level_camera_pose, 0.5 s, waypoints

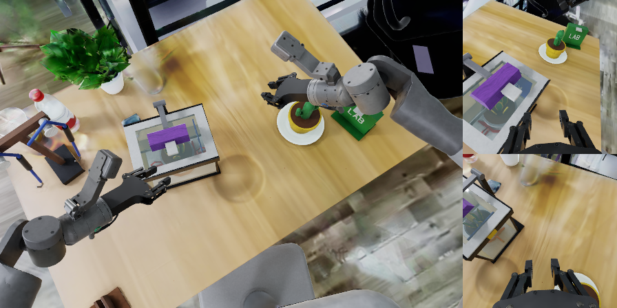R 90 716 394, -59 71 38, 54 0 84, 26. L -162 735 189, 64 49 59, 76 -25 -60, 40. Camera 1025, 0 95 31, 100 0 0
R522679348441571538554500584026 L459684297564549559576475440040

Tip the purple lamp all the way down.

R522679348441571538555500584026 L460681293565548560575475439040
